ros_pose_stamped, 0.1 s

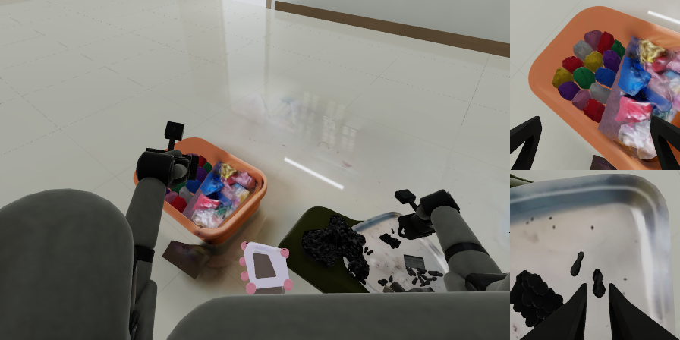R 479 -418 153, 23 2 -97, 20 -98 3, 18. L 593 287 361, 74 13 -66, -2 -98 -22, 89. Base. Camera 64 60 871, 70 0 -72, -1 -100 0
right_pose: {position: {x: 0.4787, y: -0.4176, z: 0.1531}, orientation: {x: 0.988, y: 0.100, z: 0.118, w: 0.001}}
right_gripper: {position: 0.0183}
left_pose: {position: {x: 0.5931, y: 0.2874, z: 0.3613}, orientation: {x: -0.909, y: 0.054, z: -0.402, w: 0.097}}
left_gripper: {position: 0.0895}
base: {forward: 0.0000, left: 0.0000, turn_left: 0.000}

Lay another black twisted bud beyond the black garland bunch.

right_pose: {position: {x: 0.4789, y: -0.4178, z: 0.1878}, orientation: {x: 0.987, y: 0.102, z: 0.126, w: 0.008}}
right_gripper: {position: 0.0397}
left_pose: {position: {x: 0.5931, y: 0.2875, z: 0.3613}, orientation: {x: -0.909, y: 0.054, z: -0.403, w: 0.097}}
left_gripper: {position: 0.0894}
